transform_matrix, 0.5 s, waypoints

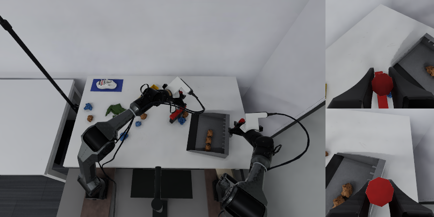R 267 -364 175, 74 4 -67, 8 -100 2, 20. L 393 -94 220, 48 -58 -66, -77 -63 0, 19. Camera -107 -11 957, 50 1 -87, 2 -100 0
right matrix: 0.668 0.075 0.740 0.267 0.064 -0.997 0.043 -0.364 0.741 0.019 -0.671 0.175; gripper: 0.020
left matrix: 0.414 -0.773 0.481 0.393 -0.509 -0.635 -0.582 -0.094 0.755 -0.004 -0.656 0.220; gripper: 0.019

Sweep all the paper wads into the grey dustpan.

right matrix: 0.668 0.075 0.740 0.267 0.063 -0.997 0.045 -0.364 0.741 0.017 -0.671 0.175; gripper: 0.000
left matrix: 0.465 -0.715 0.523 0.320 -0.458 -0.699 -0.549 -0.162 0.758 0.015 -0.652 0.224; gripper: 0.000
